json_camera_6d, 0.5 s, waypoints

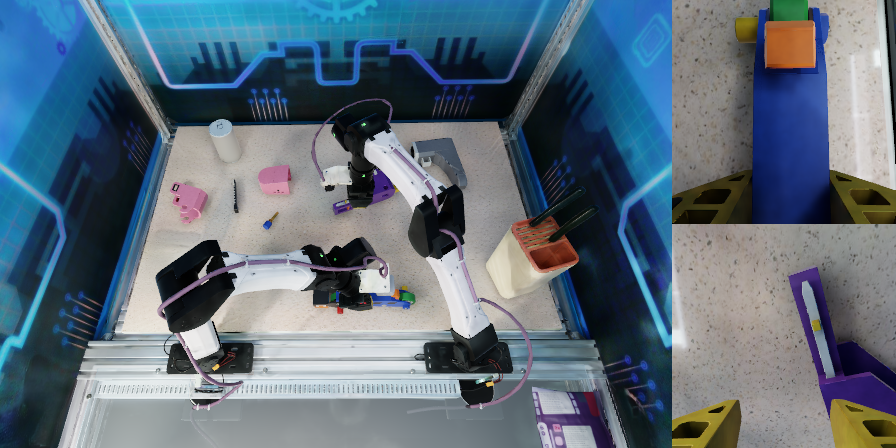R 56 -75 1000, -6 49 87, -7 -87 49, 44. L 80 176 930, 52 43 74, -1 87 -49, 33. Camera 951, -2 -49 -87
{"right": {"position": [0.056, -0.075, 1.000], "rotation": [-0.996, 0.035, -0.085, -0.073, -0.868, 0.491], "gripper": 0.044}, "left": {"position": [0.080, 0.176, 0.930], "rotation": [0.853, -0.247, -0.460, -0.013, 0.870, -0.492], "gripper": 0.033}}

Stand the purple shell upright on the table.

{"right": {"position": [0.047, -0.091, 1.010], "rotation": [-0.947, 0.279, -0.157, -0.319, -0.871, 0.374], "gripper": 0.045}, "left": {"position": [0.079, 0.180, 0.925], "rotation": [0.845, -0.243, -0.475, -0.023, 0.873, -0.488], "gripper": 0.019}}
